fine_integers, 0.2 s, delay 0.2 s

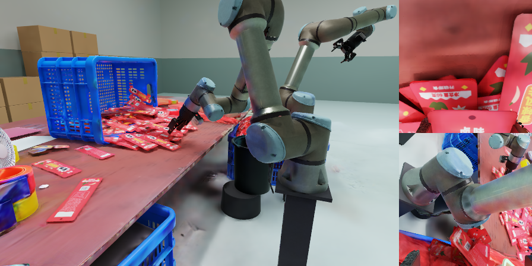R -178 -669 845, 58 58 -57, 69 1 72, 88. L 602 61 470, 62 -11 -78, 20 98 3, 67. Camera 62 1084 790, 35 -90 -28, -93 -36 0
-17800,-66891,84472,15996,21376,13898,8760,60178,6120,46989,2626,24455,-559,6721

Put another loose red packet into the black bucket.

-17805,-66891,84481,15995,21382,13896,8753,52274,4874,53320,5258,26161,-160,2953
